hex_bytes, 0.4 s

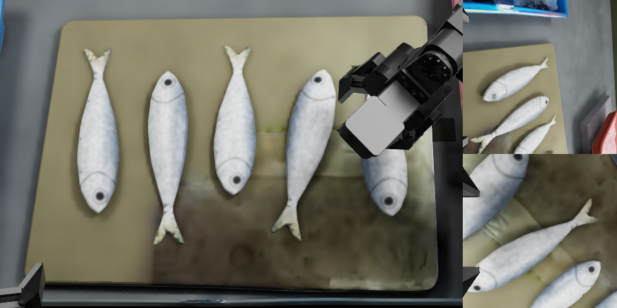R 100 742 279, -31 95 0, -68 -22 70, 74. L -330 671 109, 25 59 77, 95 -1 -30, 107. Camera 1624, -10 95 30, 99 10 0

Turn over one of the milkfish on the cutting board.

8819539129E17B34E750A800800800800800800000
